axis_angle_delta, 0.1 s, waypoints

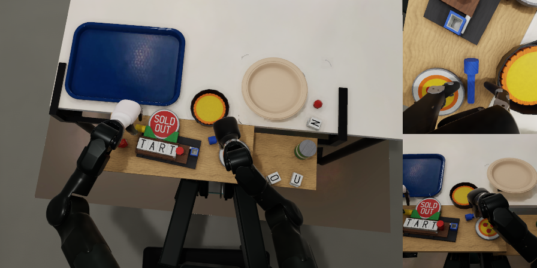R 485 23 48, -4 6 -100, 94 35 -2, 38, tips 0 97 183, 1 149 181, -8 100 123, -30 101 120, -51 110 120. L 493 299 57, -20 -23 -95, 98 -9 -19, 40, tips 12 105 185, 12 158 185, 14 106 127, 37 110 123, 59 116 121. Camera 226 54 1233, 22 2 -98, 9 -100 0

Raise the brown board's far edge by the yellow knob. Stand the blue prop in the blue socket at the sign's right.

right position: -0.6 1.6 -0.5; rotation: -0.42 -0.65 0.63 0.3; gripper: 4.4; thumb: 0.0 0.1 0.0; index: 0.0 0.0 0.0; ring: 0.0 0.0 0.0
left position: -0.2 0.1 -1.7; rotation: -0.36 -0.20 -0.91 1.6; gripper: 4.6; thumb: 0.0 0.1 0.0; index: 0.0 -0.1 0.0; ring: 0.0 0.0 0.0
